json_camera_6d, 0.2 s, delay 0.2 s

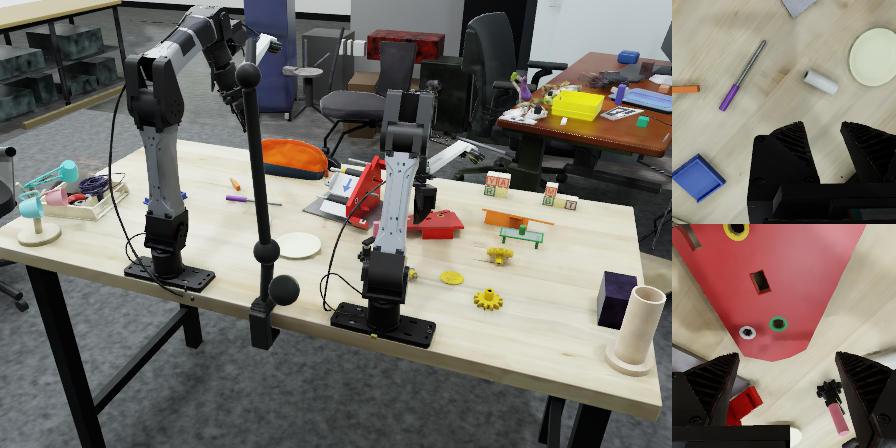R 183 -24 1444, -4 95 30, 31 30 -90, 93. L -209 -233 1411, 32 80 50, 36 39 -85, 37. Camera 740, 0 -87 -49
{"right": {"position": [0.183, -0.024, 1.444], "rotation": [0.948, -0.053, 0.313, 0.314, 0.297, -0.902], "gripper": 0.093}, "left": {"position": [-0.209, -0.233, 1.411], "rotation": [0.875, -0.454, 0.169, 0.364, 0.386, -0.848], "gripper": 0.037}}

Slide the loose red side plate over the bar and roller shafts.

{"right": {"position": [0.183, -0.022, 1.449], "rotation": [0.950, -0.055, 0.308, 0.310, 0.301, -0.902], "gripper": 0.093}, "left": {"position": [-0.209, -0.233, 1.411], "rotation": [0.875, -0.453, 0.168, 0.363, 0.386, -0.848], "gripper": 0.038}}
